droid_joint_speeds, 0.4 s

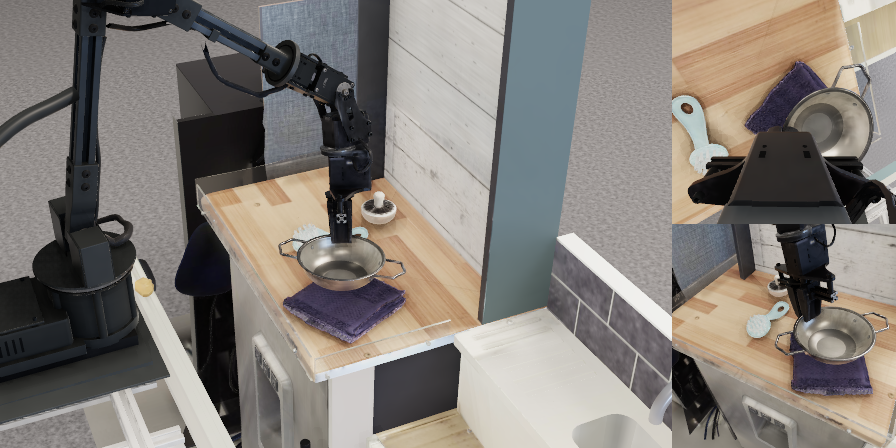R joints 5 11 25 -15 59 35, 285 -12 74, -7 -25 -97, -37 -89 26, 5. Camera -119 -914 716, 34 77 -54, 91 -40 0

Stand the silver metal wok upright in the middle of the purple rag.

[0.00, -0.01, 0.00, 0.00, 0.01, 0.00, 1.00]
